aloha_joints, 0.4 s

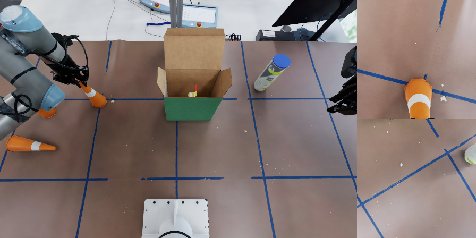R joints 70 -87 134 -116 131 -30, 409 -508 320, 0 0 -100, 86 -52 0, 41. L joints -60 -116 -95 -88 -128 -56, 590 395 172, 1 0 -100, 24 -97 0, 22. Camera 188 -8 796, 35 -1 -94, -2 -100 1
[-1.045, -2.018, -1.659, -1.535, -2.237, -0.971, 0.25, 1.216, -1.521, 2.335, -2.030, 2.279, -0.531, 0.46]

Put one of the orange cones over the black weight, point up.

[-1.075, -2.075, -1.834, -1.276, -2.252, -1.029, 0.00, 1.216, -1.521, 2.335, -2.030, 2.279, -0.531, 0.46]
